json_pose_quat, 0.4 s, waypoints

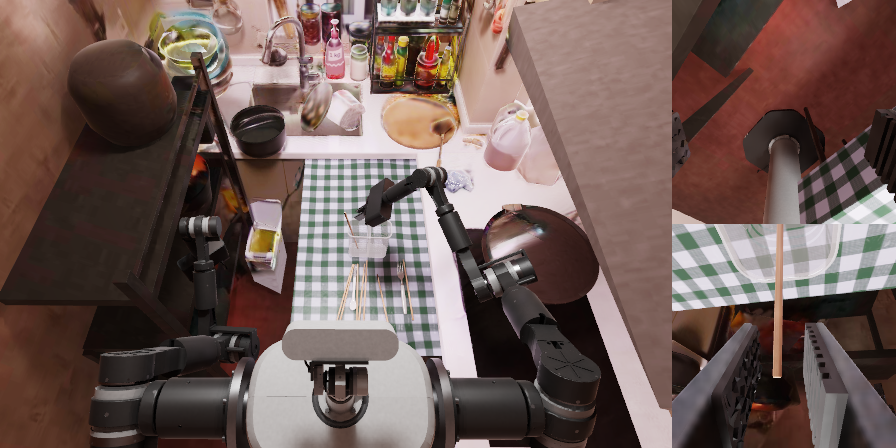R 647 -67 249, 12 58 -81, -98 18 -2, 19. L 479 424 147, 1 0 -100, 65 -76 1, 80. Camera -132 1 1359, 56 1 -83, 0 -100 -1
{"right": {"position": [0.647, -0.067, 0.249], "rotation": [0.245, -0.610, 0.729, 0.190], "gripper": 0.019}, "left": {"position": [0.479, 0.424, 0.147], "rotation": [0.002, 0.937, 0.349, 0.003], "gripper": 0.080}}

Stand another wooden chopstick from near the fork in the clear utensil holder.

{"right": {"position": [0.606, -0.070, 0.294], "rotation": [0.240, -0.608, 0.732, 0.190]}}
